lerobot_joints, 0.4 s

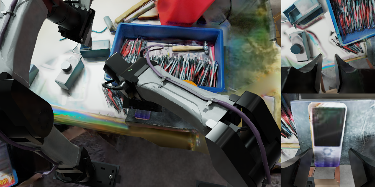R joints 55 111 86 -56 16 53, 233 69 76, 32 -3 -95, 1 -100 4, 69. L joints 10 99 101 -68 13 26, 369 275 217, 43 -15 -89, -31 -95 1, 24. Camera -6 -10 693, 42 15 -90, 18 -98 -8
{"right_j1.pos": 55.3, "right_j2.pos": 110.6, "right_j3.pos": 86.1, "right_j4.pos": -56.2, "right_j5.pos": 16.2, "right_j6.pos": 52.7, "right_grip.pos": 79, "left_j1.pos": 10.5, "left_j2.pos": 98.5, "left_j3.pos": 100.7, "left_j4.pos": -68.2, "left_j5.pos": 13.1, "left_j6.pos": 25.8, "left_grip.pos": 28}

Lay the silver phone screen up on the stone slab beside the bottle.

{"right_j1.pos": 55.6, "right_j2.pos": 108.9, "right_j3.pos": 104.7, "right_j4.pos": -73.9, "right_j5.pos": 15.9, "right_j6.pos": 52.9, "right_grip.pos": 80, "left_j1.pos": 10.5, "left_j2.pos": 98.5, "left_j3.pos": 100.7, "left_j4.pos": -68.2, "left_j5.pos": 13.1, "left_j6.pos": 25.8, "left_grip.pos": 28}
